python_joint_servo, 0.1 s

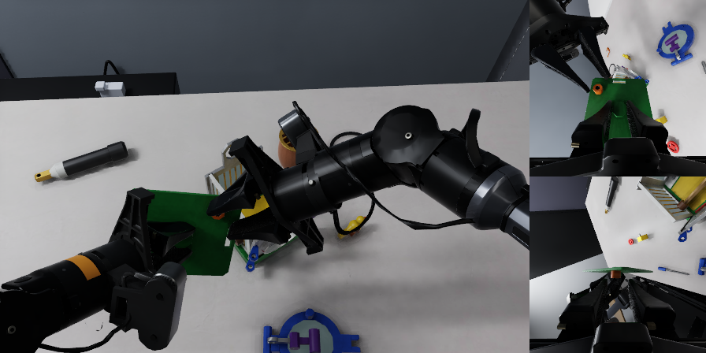R joints 37 93 -73 60 54 22, 268 39 262, 7 83 -56, -32 -51 -80, 34. L joints -40 62 -41 -29 23 113, 253 99 234, 60 -59 -54, -52 24 -82, 24. Camera -8 16 719, 59 -4 -81, -6 -100 0
right.servo_j([0.638, 1.617, -1.271, 1.046, 0.937, 0.376])
right.gripper.move(0.034)
left.servo_j([-0.707, 1.086, -0.722, -0.510, 0.402, 1.969])
left.gripper.move(0.024)

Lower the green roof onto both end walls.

right.servo_j([0.654, 1.632, -1.274, 1.054, 0.898, 0.372])
left.gripper.move(0.000)
